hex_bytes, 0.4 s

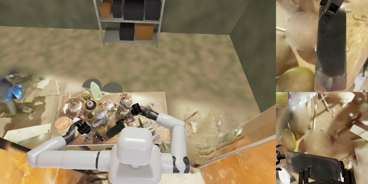R -130 1284 486, -55 83 -8, 73 53 43, 62. L -283 1307 364, 29 96 1, 64 -18 -75, 0. Camera 1319, 1 85 53, 100 -2 0

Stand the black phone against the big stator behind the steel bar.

8758326CA7E886A89325291F7A5734A0D80A960FFF
